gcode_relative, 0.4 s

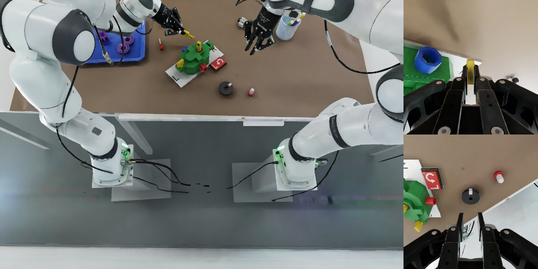R 328 -176 194, -29 30 -91, -74 -67 1, 23. L 503 96 85, 1 -63 -78, 97 -18 16, 10. Camera -281 14 1001, 31 -1 -95, 1 -100 1

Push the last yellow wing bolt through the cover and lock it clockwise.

T1 G91 G1 X0.0 Y0.0 Z0.0 A0.0 B0.0 C0.0 S23.5
T2 G91 G1 X-14.4 Y-30.5 Z24.0 A13.9 B-3.2 C-8.7 S0.0
